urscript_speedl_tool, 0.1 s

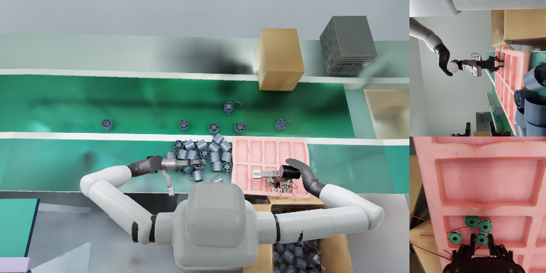R 373 1311 193, 0 100 -1, 9 1 100, 22. L -15 1174 259, 100 0 1, 0 100 0, 34. Camera 1347, -1 95 32, 100 1 0

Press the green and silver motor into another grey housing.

speedl(in_tool([0.001, -0.001, -0.044, 0.00, 0.00, 0.00]), a=5) # right
rq_move(255) # right
speedl(in_tool([0.000, 0.000, 0.000, 0.00, 0.00, 0.00]), a=5) # left
rq_move(126) # left
